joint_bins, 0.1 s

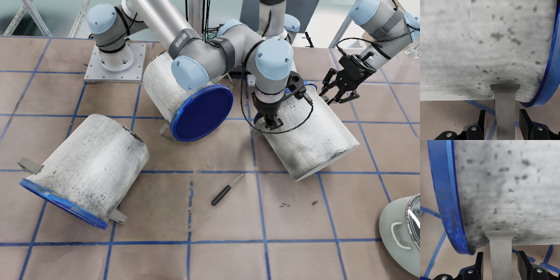R joints 129 -57 72 -106 -75 -75, 440 233 179, -15 22 -96, 91 42 -5, 41. L joints -30 -75 -131 -81 70 127, 325 481 154, 14 -42 -90, -91 -41 5, 41. Camera 867 4 795, -49 6 -87, 2 100 6

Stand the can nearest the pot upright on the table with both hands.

128 128 128 128 128 128 117 128 128 128 129 128 128 116
